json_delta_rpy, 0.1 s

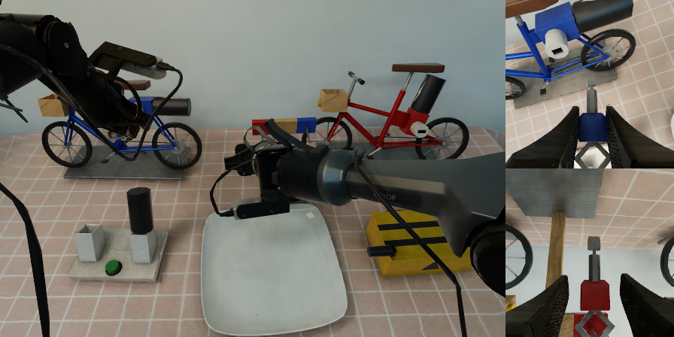R 464 5 116, 79 9 -61, -13 99 -2, 49. L 453 240 196, 47 -1 -88, -31 -94 -15, 24. Camera 15 16 541, 70 1 -72, 0 -100 -2

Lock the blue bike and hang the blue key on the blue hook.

{"right": {"position": {"x": -9.6, "y": -1.3, "z": 7.2}}, "left": {"position": {"x": -2.5, "y": -3.6, "z": 0.9}, "rotation": {"roll": 2.5, "pitch": 0.0, "yaw": -3.3}, "grip": 0.00}}
